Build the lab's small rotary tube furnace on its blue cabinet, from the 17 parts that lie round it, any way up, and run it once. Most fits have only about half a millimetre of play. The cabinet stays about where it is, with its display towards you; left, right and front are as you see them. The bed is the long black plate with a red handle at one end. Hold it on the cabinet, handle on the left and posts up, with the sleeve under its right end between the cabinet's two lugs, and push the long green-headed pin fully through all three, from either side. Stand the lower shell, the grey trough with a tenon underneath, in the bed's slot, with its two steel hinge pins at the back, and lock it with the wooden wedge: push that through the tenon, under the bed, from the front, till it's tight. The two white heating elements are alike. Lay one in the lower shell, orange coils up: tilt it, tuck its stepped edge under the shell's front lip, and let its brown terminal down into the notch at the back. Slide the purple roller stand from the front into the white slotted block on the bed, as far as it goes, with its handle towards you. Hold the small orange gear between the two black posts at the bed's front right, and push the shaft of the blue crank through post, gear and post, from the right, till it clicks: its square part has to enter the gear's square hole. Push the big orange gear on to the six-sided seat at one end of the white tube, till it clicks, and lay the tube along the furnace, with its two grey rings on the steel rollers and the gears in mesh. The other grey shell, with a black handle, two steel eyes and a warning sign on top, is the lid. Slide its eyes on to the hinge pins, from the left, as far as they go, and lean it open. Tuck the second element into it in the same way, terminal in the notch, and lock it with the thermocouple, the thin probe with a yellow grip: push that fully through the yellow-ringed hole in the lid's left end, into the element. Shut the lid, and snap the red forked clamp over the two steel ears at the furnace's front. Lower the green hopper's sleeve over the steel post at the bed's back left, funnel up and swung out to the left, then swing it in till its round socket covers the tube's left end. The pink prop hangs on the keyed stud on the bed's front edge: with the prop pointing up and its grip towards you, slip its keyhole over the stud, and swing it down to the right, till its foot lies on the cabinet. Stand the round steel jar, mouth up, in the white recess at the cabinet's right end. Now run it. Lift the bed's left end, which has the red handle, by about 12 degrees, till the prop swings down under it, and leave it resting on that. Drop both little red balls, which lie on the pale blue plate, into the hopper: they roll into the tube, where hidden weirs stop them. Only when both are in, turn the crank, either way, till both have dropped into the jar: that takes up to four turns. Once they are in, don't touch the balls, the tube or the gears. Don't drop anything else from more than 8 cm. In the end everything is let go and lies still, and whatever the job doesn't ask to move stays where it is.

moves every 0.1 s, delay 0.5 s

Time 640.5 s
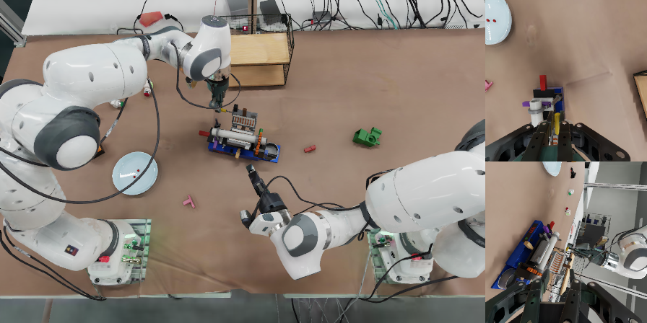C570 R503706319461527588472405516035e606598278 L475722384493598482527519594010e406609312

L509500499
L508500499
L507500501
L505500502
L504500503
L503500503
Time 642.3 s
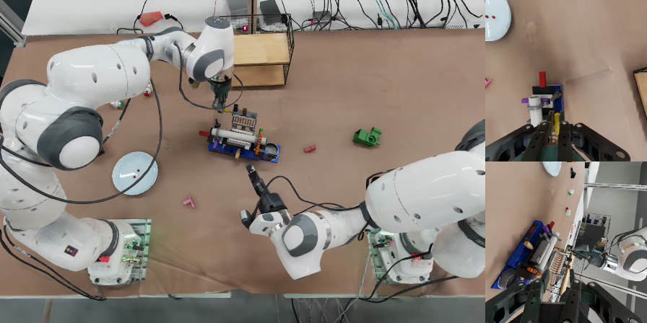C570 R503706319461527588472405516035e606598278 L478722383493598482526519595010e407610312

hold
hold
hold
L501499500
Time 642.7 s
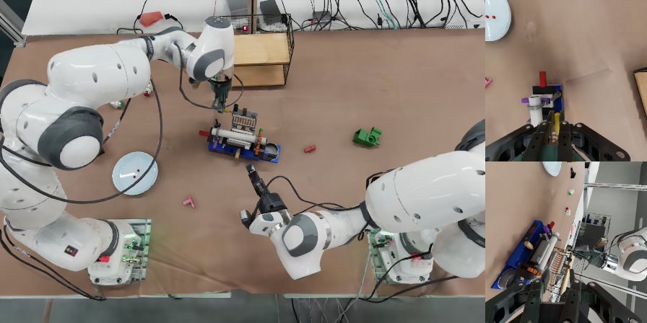C570 R503706319461527588472405516035e606598278 L478722383493598482526519595010e407610312

L503499500
L504499499
L505499499
L506500499
L507500499
L508500499501500499490
L508500499
L509500499
L509500499
L510500499
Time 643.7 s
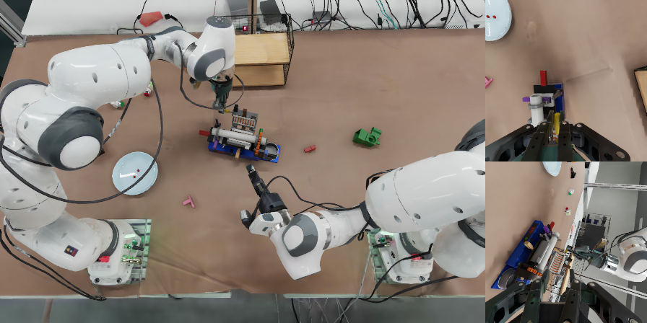C570 R503706319461527588472405516035e606598278 L478722383493598482527519594010e408610312

L510501499
L510501499
L508501500
L507501500
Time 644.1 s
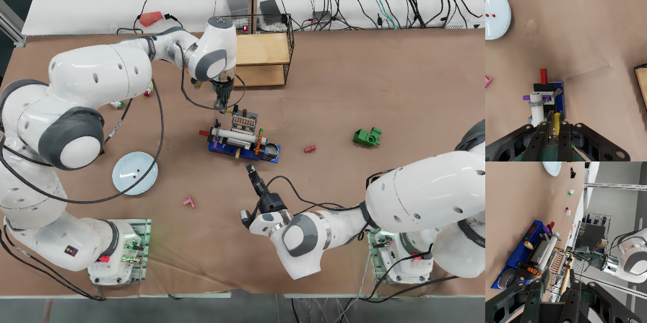C570 R503706319461527588472405516035e606598278 L480722382493598482528519594010e408610312

L505500501
L505500500
L504500500
L504500500
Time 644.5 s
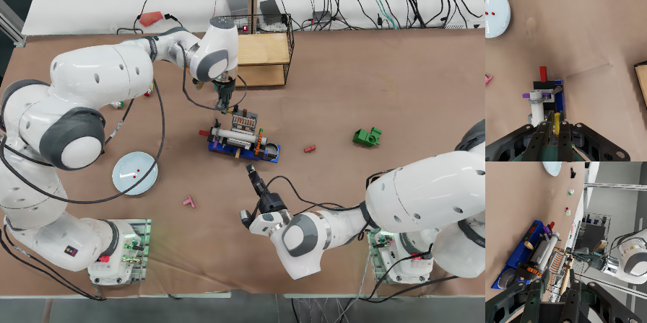C570 R503706319461527588472405516035e606598278 L481722382494598482528519594010e408611313

L504500500
L503501500
L502501500
L501502500
L501502500
L501502500
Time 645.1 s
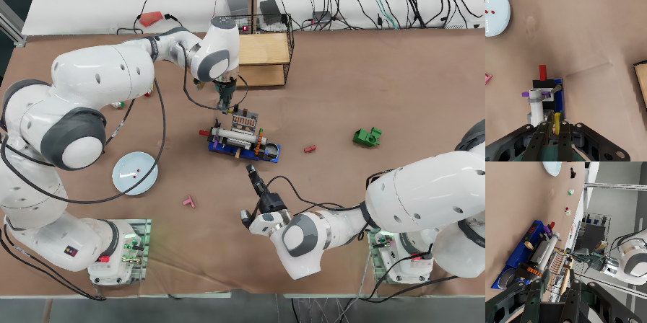C570 R503706319461527588472405516035e606598278 L482722382494598482527519594010e409611313

L501502500
L501502499
L501502499
L501502499
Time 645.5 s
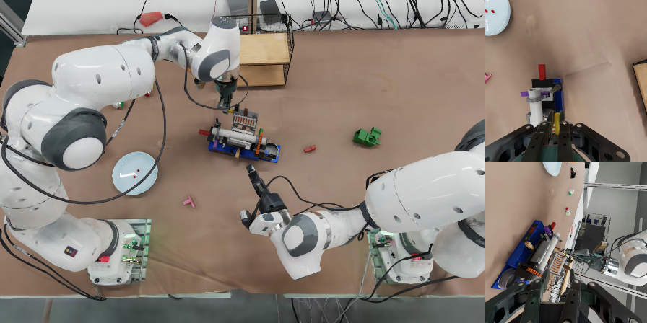C570 R503706319461527588472405516035e606598278 L482721382494598482527519594010e409611312

L501502499
L501501499
L500500500
L500500500500500500521
L500500500500500500521
L500500499500500500521
L497500499500500501512
L492501500
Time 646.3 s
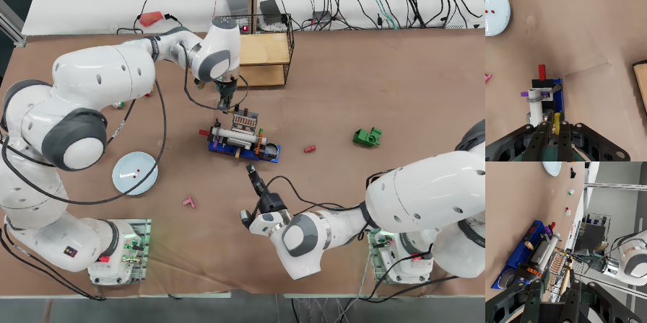C570 R503706319461527588472405516035e606598278 L482721382494598483527519595010e409611312

L490501502
L490501502
L491501501
L493500500
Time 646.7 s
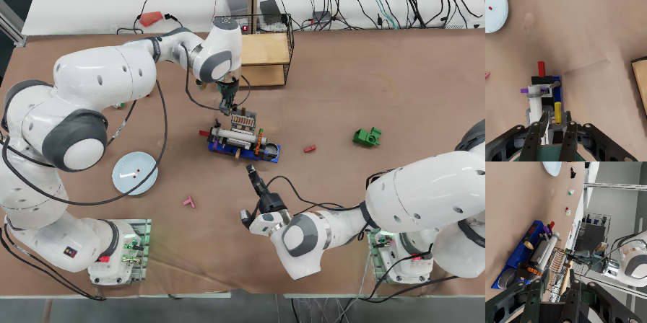C570 R503706319461527588472405516035e606598278 L485721382495598483527517595031e410611312

L495500498
L497500498
L498500498
hold
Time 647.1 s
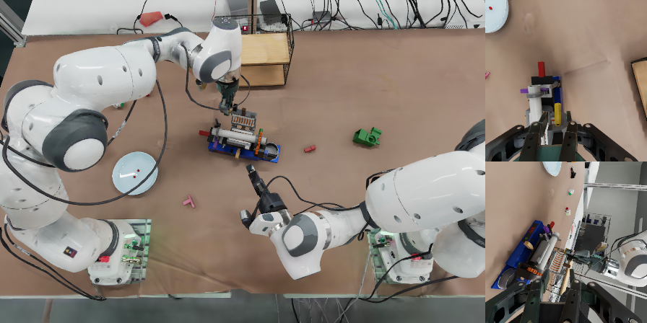C570 R503706319461527588472405516035e606598278 L484721382495598484527517595031e409611312

hold
hold
L495501501
L491502502
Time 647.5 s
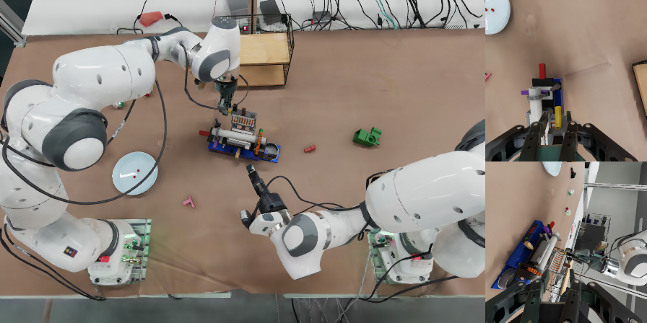C570 R503706319461527588472405516035e606598278 L483721382494598483526518595031e409611312

L487503503
L484504505
L484503506
L485503506
L487501505
L488501505
L489500505
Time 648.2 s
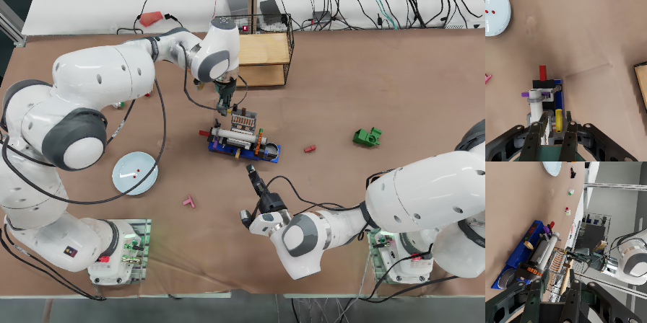C570 R503706319461527588472405516035e606598278 L481722382493598482526519595031e409611313

L488500505
L491499504
L493498503
L495497502
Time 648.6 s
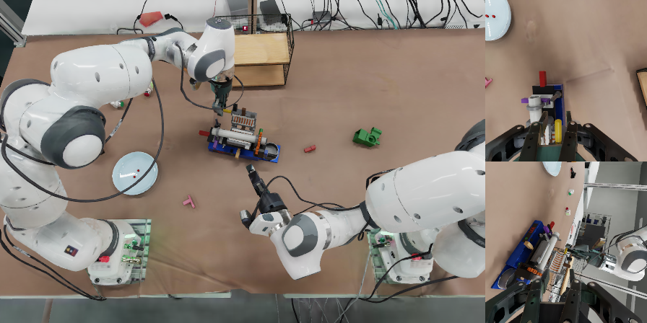C570 R503706319461527588472405516035e606598278 L477724383493598481526520594031e408611313

L496497502
L496497502
L496497502
L497497501
